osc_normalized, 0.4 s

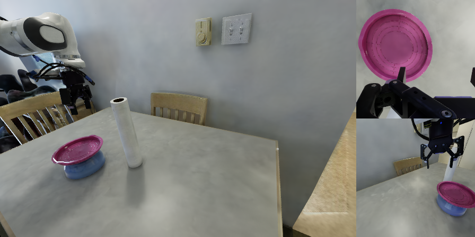R 569 176 207, -13 -6 -99, 86 50 -15, 88. Camera 286 -468 429, 76 47 -45, 49 -87 -8

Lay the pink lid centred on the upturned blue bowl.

[-0.002, -0.001, 0.000, -0.001, 0.002, -0.007, -0.99]
